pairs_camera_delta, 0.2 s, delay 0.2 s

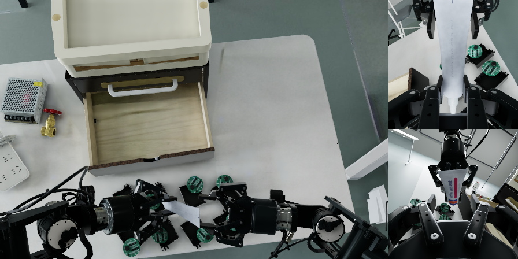R 16 181 857, -99 -6 12, 5 -99 -9, 62. L -53 175 888, 79 -2 62, -5 99 9, 29. Camera 1048, 0 -32 -95

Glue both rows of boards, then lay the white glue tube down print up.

R: position x=-3 y=+0 z=+1 rotation rx=-0.1 ry=+0.1 rz=+0.0 grip=-1 | L: position x=+0 y=-1 z=+0 rotation rx=+0.2 ry=+0.2 rz=-0.2 grip=-11
